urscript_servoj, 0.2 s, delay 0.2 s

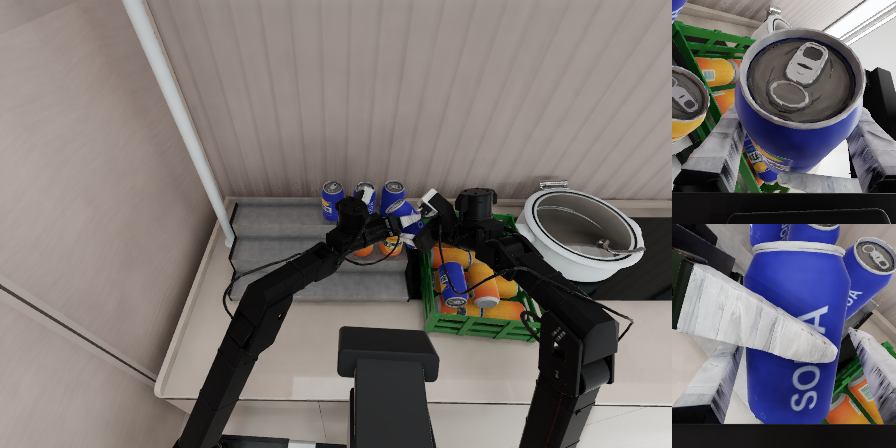R joints 22 107 -107 23 18 -25, 455 -103 293, 63 62 -46, 75 -64 17, 83. L joints -40 126 -116 -7 -17 -45, 462 -94 298, 54 -83 -13, -47 -43 77, 66. Camera -46 46 843, 66 4 -75, 6 -100 -1
servoj([0.3844, 1.8628, -1.8628, 0.4089, 0.3173, -0.4307]) # right
rq_move(45) # right
servoj([-0.6995, 2.2072, -2.0251, -0.1306, -0.2892, -0.7879]) # left
rq_move(88) # left

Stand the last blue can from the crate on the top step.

servoj([0.3502, 1.7375, -1.7142, 0.4643, 0.2818, -0.3914]) # right
rq_move(41) # right
servoj([-0.6679, 2.1445, -2.0146, -0.1406, -0.2960, -0.7507]) # left
rq_move(192) # left
